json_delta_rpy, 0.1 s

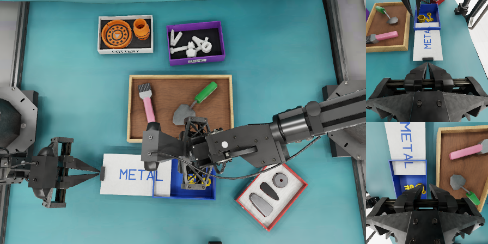R -83 -8 47, 0 27 -96, 100 -7 -2, 19. L -120 215 40, -4 -77 -64, -100 5 0, 1. Camera -128 -3 673, 20 0 -98, -2 -100 0

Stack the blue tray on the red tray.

{"right": {"position": {"x": -0.4, "y": -0.2, "z": 0.2}, "grip": 0.24}, "left": {"grip": 0.03}}
